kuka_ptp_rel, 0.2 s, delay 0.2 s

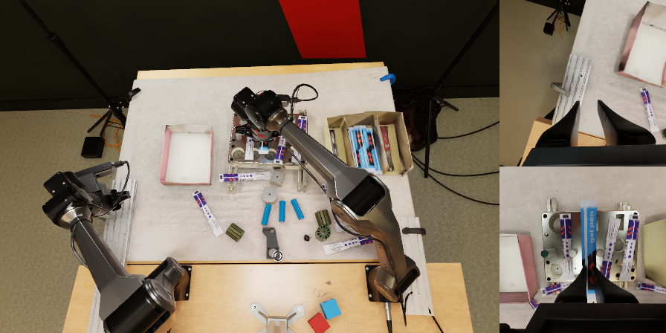R joints 43 123 -118 81 12 46, 390 25 141, 25 -3 -97, -7 -100 2, 8. L joints 45 64 -49 64 8 24, 196 446 151, 30 9 -95, 31 -95 1, 28. Camera -38 -1 955, 38 8 -92, 0 -100 -8

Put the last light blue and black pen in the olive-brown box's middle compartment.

R: PTP_REL {A1 -0.18, A2 -0.46, A3 0.57, A4 -0.16, A5 -0.03, A6 -0.17}
R: GRIP(0.0)
L: GRIP(28.5)
